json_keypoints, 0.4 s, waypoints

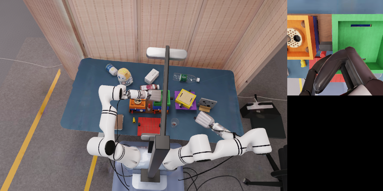R 289 -350 156, 27 -5 -96, 47 88 8, 29, tips -17 92 122, -33 116 147, -32 73 91, -46 74 76, -62 80 65. L 434 -26 153, 0 -1 -100, 1 -100 1, 9, tips 14 93 110, 41 106 143, 35 74 84, 48 75 70, 64 78 60. Camera -183 38 1301, 49 1 -87, 4 -100 1
{"right": {"points": [256.8, -343.8, 271.6, 277.3, -371.1, 154.0, 300.0, -328.2, 158.0], "thumb": [-17.0, 92.0, 122.0], "index": [-32.6, 116.5, 147.0], "middle": [-32.2, 73.4, 90.8], "ring": [-45.9, 74.1, 76.3], "little": [-62.1, 79.9, 65.5]}, "left": {"points": [433.2, -25.0, 273.0, 433.9, -40.7, 153.2, 433.7, -11.8, 152.9], "thumb": [14.0, 93.0, 110.1], "index": [40.8, 106.4, 143.2], "middle": [35.4, 74.1, 84.2], "ring": [48.4, 75.4, 69.9], "little": [64.4, 78.5, 60.1]}}

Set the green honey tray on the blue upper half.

{"right": {"points": [256.6, -344.2, 271.5, 276.0, -374.4, 153.6, 301.7, -325.1, 158.5], "thumb": [-16.8, 92.4, 121.3], "index": [-32.5, 115.6, 146.7]}, "left": {"points": [432.3, -24.8, 260.6, 433.2, -35.7, 140.7, 433.2, -15.7, 140.5], "thumb": [14.0, 93.0, 110.2], "index": [40.8, 106.3, 143.1], "little": [64.3, 78.5, 60.0]}}
